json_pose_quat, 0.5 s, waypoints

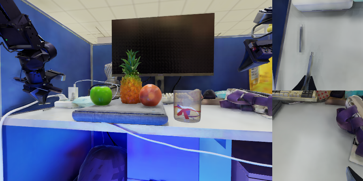R 278 -323 149, 90 0 -43, 0 -100 0, 87. L 444 343 46, 54 21 -82, -1 -97 -26, 4. Camera -30 -18 99, 100 1 -2, 1 -100 0
{"right": {"position": [0.278, -0.323, 0.149], "rotation": [0.001, -0.846, 0.001, -0.533], "gripper": 0.087}, "left": {"position": [0.444, 0.343, 0.046], "rotation": [0.125, -0.952, 0.043, -0.277], "gripper": 0.004}}

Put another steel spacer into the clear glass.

{"right": {"position": [0.278, -0.323, 0.150], "gripper": 0.088}, "left": {"position": [0.447, 0.342, 0.051], "rotation": [0.128, -0.948, 0.042, -0.287], "gripper": 0.000}}
